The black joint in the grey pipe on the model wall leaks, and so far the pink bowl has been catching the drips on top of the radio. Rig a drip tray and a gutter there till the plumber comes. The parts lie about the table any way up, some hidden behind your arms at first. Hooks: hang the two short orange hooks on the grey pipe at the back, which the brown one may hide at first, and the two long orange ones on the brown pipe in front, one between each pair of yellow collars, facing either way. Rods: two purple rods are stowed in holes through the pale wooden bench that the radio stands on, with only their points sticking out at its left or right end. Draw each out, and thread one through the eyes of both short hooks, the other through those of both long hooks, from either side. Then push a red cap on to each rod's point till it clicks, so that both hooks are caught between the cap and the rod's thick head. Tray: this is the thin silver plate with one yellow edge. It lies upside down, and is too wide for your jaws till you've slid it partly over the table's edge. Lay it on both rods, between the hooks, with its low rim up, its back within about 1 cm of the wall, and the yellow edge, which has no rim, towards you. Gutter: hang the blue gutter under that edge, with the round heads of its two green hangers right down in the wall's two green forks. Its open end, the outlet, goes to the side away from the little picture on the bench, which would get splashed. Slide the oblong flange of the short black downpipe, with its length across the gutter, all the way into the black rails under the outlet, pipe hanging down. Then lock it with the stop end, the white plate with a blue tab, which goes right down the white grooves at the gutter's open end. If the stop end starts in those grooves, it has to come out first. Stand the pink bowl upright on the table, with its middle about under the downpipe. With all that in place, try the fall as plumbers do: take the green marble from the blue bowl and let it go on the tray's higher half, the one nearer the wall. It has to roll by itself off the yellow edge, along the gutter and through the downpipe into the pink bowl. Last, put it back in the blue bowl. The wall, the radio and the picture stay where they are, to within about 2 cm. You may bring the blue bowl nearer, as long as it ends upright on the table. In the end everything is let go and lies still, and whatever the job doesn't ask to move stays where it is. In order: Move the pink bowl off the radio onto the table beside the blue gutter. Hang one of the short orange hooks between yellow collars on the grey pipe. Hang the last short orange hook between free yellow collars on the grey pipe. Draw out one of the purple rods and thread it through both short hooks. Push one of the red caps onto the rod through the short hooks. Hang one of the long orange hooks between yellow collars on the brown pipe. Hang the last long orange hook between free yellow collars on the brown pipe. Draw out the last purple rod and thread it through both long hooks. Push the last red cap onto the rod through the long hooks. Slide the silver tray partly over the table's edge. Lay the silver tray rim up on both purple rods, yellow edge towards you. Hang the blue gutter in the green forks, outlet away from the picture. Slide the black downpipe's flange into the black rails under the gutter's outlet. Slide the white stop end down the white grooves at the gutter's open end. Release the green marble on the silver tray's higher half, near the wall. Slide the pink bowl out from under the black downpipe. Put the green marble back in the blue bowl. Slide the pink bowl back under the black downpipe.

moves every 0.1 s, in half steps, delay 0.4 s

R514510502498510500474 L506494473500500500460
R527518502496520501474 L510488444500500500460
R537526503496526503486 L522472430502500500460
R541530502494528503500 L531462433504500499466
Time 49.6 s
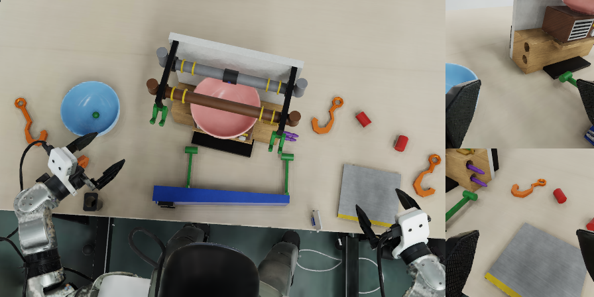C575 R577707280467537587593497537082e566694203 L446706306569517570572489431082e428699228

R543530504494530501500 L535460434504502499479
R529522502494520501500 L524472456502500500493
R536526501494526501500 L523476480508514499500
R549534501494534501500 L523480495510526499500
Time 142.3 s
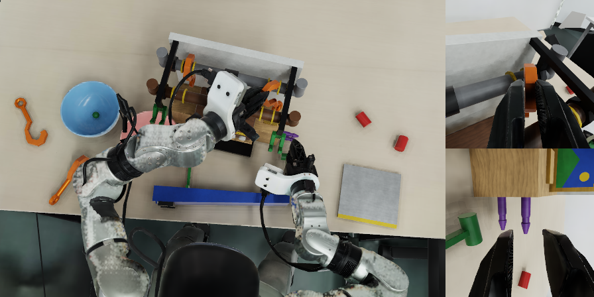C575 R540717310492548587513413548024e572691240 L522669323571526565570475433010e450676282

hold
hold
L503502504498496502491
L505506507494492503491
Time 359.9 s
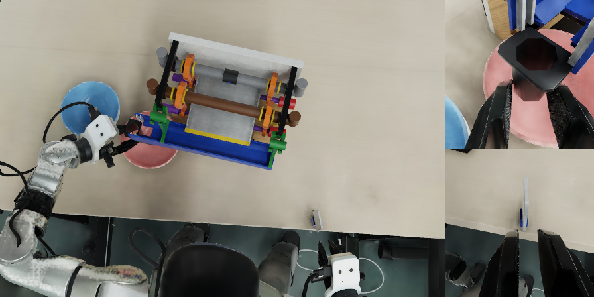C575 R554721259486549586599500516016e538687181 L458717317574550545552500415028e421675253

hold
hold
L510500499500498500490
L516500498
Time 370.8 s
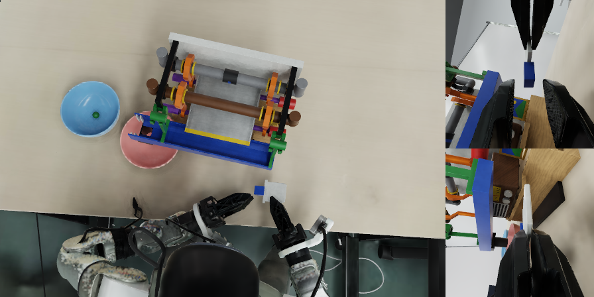C575 R527711281465512593525597497004e541702194 L519714282591478536525597496024e437704252

L514498514
L508500513
L503500510
L499500508
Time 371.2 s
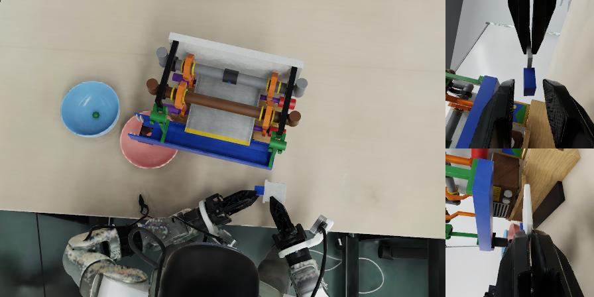C575 R527711281465512593525597497004e541702194 L522713283591479536524597497024e439705253

L499500506500498500476
L501498506500498500476
L501500506500498500490
L499500506498498502492
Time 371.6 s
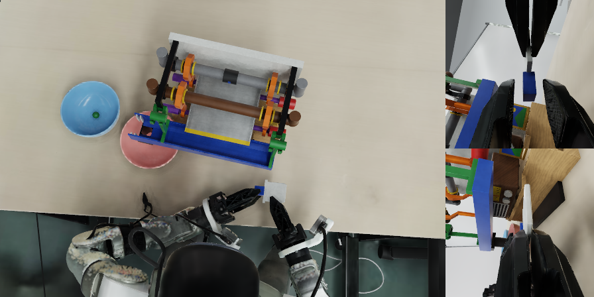C575 R527711281465512593525597497004e541702194 L523713284591479536524597497024e440706254

L501500504498498500492
L499500504500498500492
L499500504
hold
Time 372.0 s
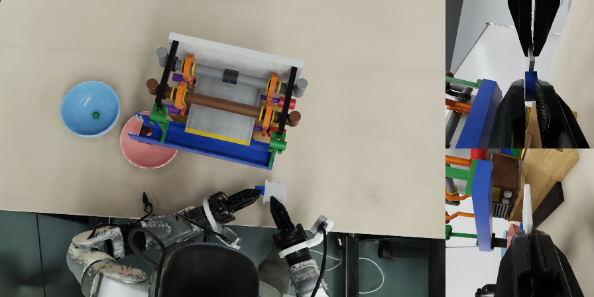C575 R527711281466512593525597497004e541702194 L523713284591479536524597497009e440706254

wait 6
R498498500500500500515
R500498500500500500515
R500500500500500500510
R504504501 L505498489498506498492
R504504501 L505498489498506498492
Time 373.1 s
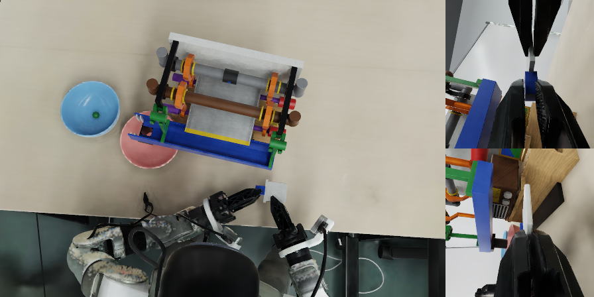C575 R527711281465512593525597497007e541702194 L523713285590479537524597497009e440706254

R504504501 L503498492
R507500489 L501498496
R511500476
R510496472
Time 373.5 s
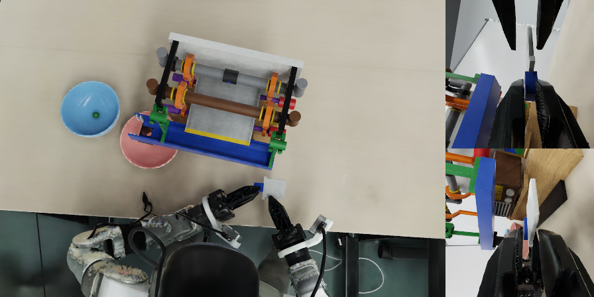C575 R526711281465511593524597497017e541702193 L523713285590479537524597497009e440706254

R507494479
R506492485
R506494485
R506494485
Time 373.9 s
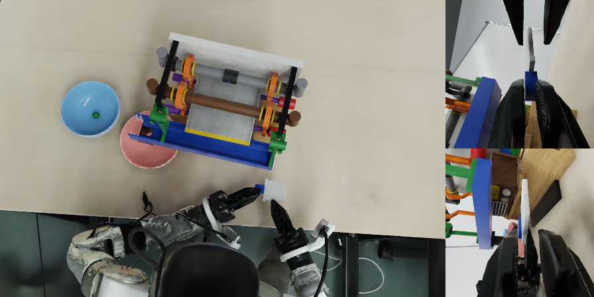C575 R528712278465513593525597496017e541700191 L523713284591479537524597497009e440706254

R506496483
R506496483
R503498490
R501498496
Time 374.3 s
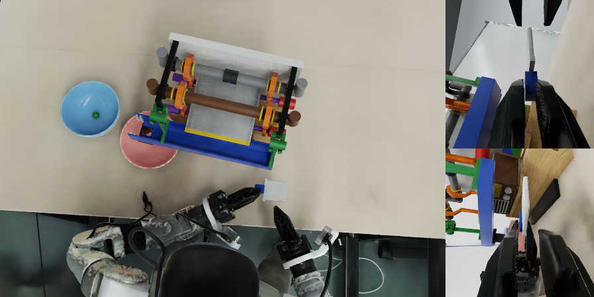C575 R529711275465512593524597497017e541697189 L523713285591479537524597497009e440706254

hold
hold
hold
R507496481 L478488503501504508491
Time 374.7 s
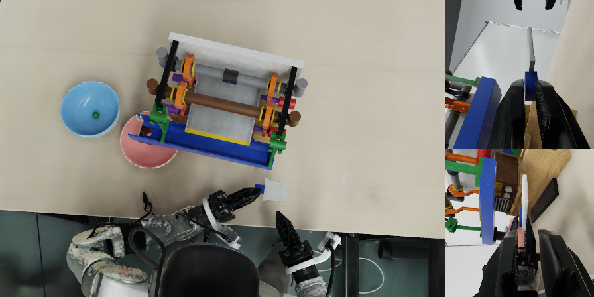C575 R529711273465512593524597497017e541695187 L523713285591479537524597497009e439704254

R515494462 L455474509502510516491
R518494457 L439460509503514522491
R515492464 L438450507501518520491
R512494474 L452458503500514516491
R508498485 L450458505500514516491
R503502493 L445458508501512520491
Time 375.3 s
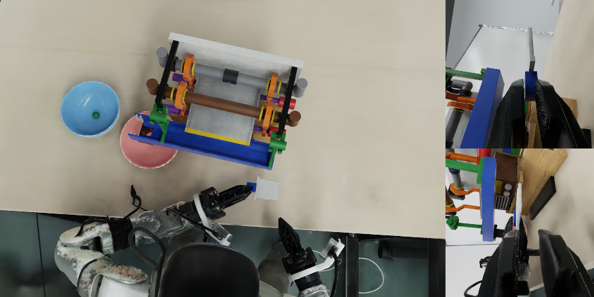C575 R531710268465512593524597496017e541691184 L516711286594488532514599497009e433698255

R502504498 L447462512503510518491
R504506497 L447460508503512518491
R504506497 L439458511503512522491
R502506498 L438460517503508522491
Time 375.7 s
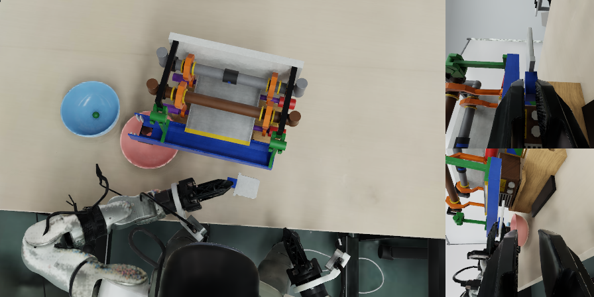C575 R533709265465510593524597498017e541687182 L505704287597501524499600498009e425683256

R502504498 L439460515503508522491
L434460518506508525491
L434462520506506525491
L434460520506506527491
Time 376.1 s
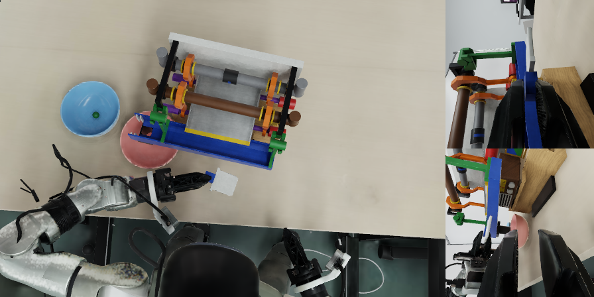C575 R533709265465511593524597498017e541687182 L495698288598514516485599501009e422670254

L428460522508506531491
L438464521508504525491
L434466522508502529491
L429464524511502535491
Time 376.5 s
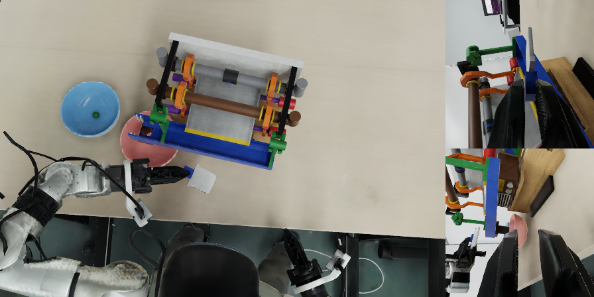C575 R533710265465511593524597497017e541687182 L485692289595529509470595505009e422662252

L444468520510500525491
L450472517510496525491
L464484513504498516491
L454478521505500521491e523428509
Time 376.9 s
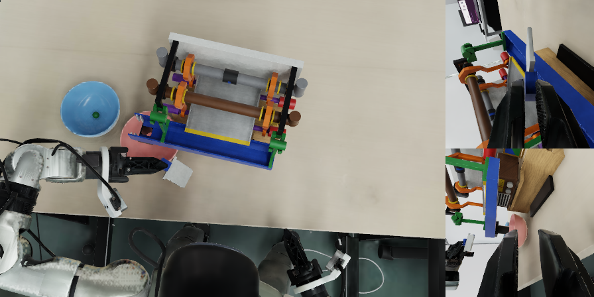C575 R533710265465512593524597497017e541687182 L474686292588548507452587513009e422659253

L441496523501496534491
L415514528497488551491
L409536529494480555491
L424530531499482553491
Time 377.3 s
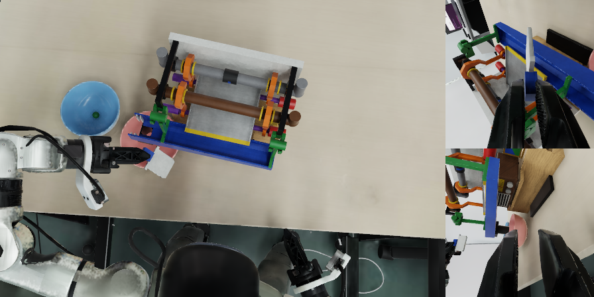C575 R533710265465512593524597497017e541687182 L471678294584554509446580526009e425654255

L452508535512488545491
L467498539518490544491
L480500541522490541491
L496498541525492537491
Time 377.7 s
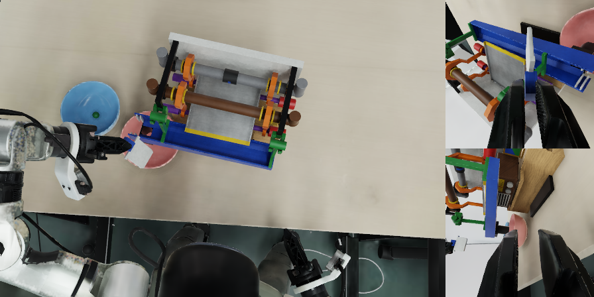C575 R533710265465512593524597497017e541687182 L459679298565575514425561525009e429644256

L506502544527490534491
L514506542525490533491
L513502533517492522491
L510502527516492516491
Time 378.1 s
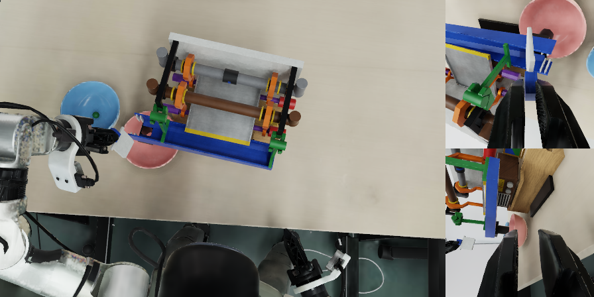C575 R533710265465512593524597497017e541687182 L454680304542587525410535527009e431641256

L508500527516492514491e497508507
L512500527516494512491e497510508
L512494527516494510492
L512484525517496506491
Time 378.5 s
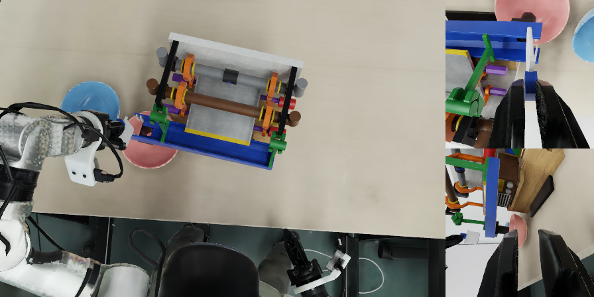C575 R533710265465512593524597497017e541687182 L456683308526590535405517527009e432640256

L509490521513496506492
L509492523513496508491
L509494523513494508491
L505494520511494505491
